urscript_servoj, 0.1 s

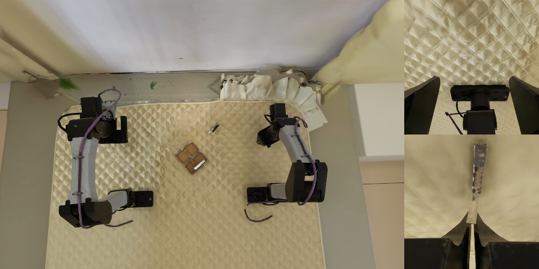R joints -1 92 52 -50 0 62, 239 -282 36, 0 1 -100, -90 -44 0, 3. L joints 4 83 78 -75 1 5, 242 329 185, 18 0 -98, -1 -100 0, 86. Camera 70 -11 1111, 19 -1 -98, -3 -100 0
servoj([-0.0253, 1.6030, 0.9033, -0.8703, -0.0080, 1.0884]) # right
rq_move(246) # right
servoj([0.0765, 1.4412, 1.3632, -1.3165, 0.0123, 0.0815]) # left
rq_move(2) # left

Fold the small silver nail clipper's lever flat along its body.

servoj([-0.0426, 1.6564, 0.8606, -0.7819, -0.0041, 1.0665]) # right
rq_move(245) # right
rq_move(0) # left
